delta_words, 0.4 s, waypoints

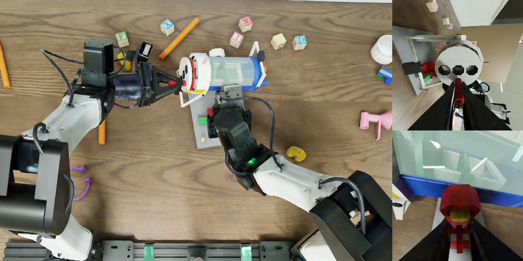R 93 755 327, -12 49 86, 99 -2 15, 27. L -19 682 340, 95 25 18, 24 -97 5, 13. Camera 856, 3 95 32, 100 -4 0

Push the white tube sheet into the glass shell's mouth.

R close 27 L right 5 up 4 away 1 tipaway 0 close 13
